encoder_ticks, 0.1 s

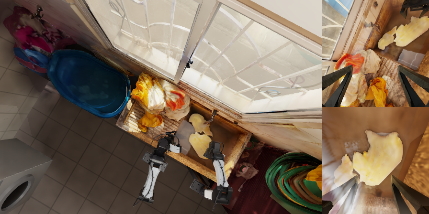R joints 22 107 63 -42 1 110, 307 -110 226, 6 1 -100, -100 -4 -6, 71. L joints 12 52 52 -48 28 73, 263 208 448, 68 -33 -65, -72 -42 -55, 98. Camera 330 362 1678, 6 3 -100, 49 -87 0
2294,3269,2763,1568,2059,3295,71,2190,2639,2638,1507,2364,2884,98

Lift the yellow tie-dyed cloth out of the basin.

2291,3309,2734,1620,2061,3287,71,2190,2639,2638,1507,2364,2884,98
